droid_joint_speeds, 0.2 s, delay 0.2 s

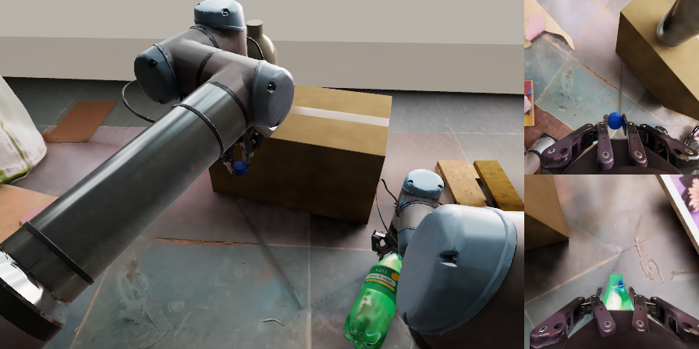R joints 74 -74 120 -137 -90 -164, 507 -299 38, 0 0 -100, -52 -85 1, 56. L joints 56 -81 75 -84 -90 115, 537 88 376, -1 -1 -100, 52 -85 0, 31. Camera -8 -3 866, 72 6 -69, 3 -100 -5

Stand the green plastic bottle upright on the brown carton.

[0.01, -0.07, -0.01, 0.05, 0.01, 0.00, 0.82, 0.00, 0.00, 0.00, 0.00, 0.00, 0.00, 0.99]
